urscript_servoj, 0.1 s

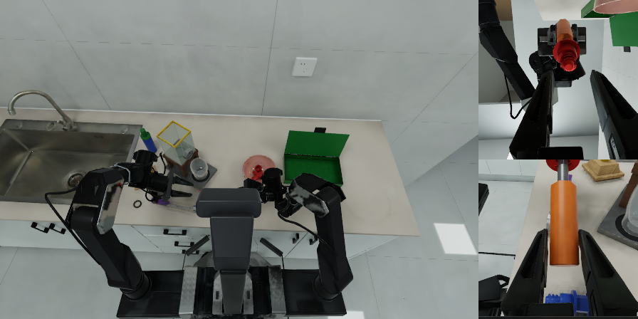R joints 36 118 -36 -64 50 -25, 267 16 131, 1 98 -19, 100 -1 1, 22. L joints -7 97 -56 28 -62 -103, 270 157 186, 0 -89 -45, 100 0 2, 32. Camera -95 -14 981, 52 -1 -85, 0 -100 1
servoj([0.6233, 2.0619, -0.6316, -1.1194, 0.8683, -0.4330]) # right
rq_move(201) # right
servoj([-0.1196, 1.6882, -0.9839, 0.4800, -1.0826, -1.7921]) # left
rq_move(179) # left

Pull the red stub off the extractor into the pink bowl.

rq_move(255) # right
servoj([-0.1368, 1.6760, -0.9739, 0.4428, -1.1003, -1.8362]) # left
rq_move(175) # left
